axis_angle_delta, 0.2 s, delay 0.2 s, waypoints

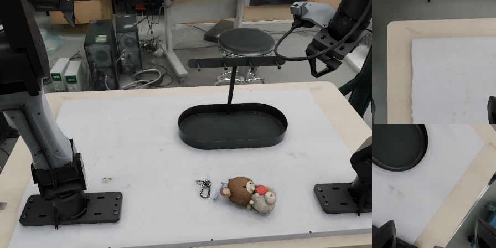R 172 -226 245, 39 -5 -92, 62 -72 30, 70. L 276 361 303, 46 1 -89, 1 -100 -1, 98. Camera -392 93 557, 77 -4 -64, -5 -100 0

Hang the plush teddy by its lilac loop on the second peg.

right position: -3.1 3.4 -2.1; rotation: -0.65 -0.03 0.76 12.9; gripper: 6.1
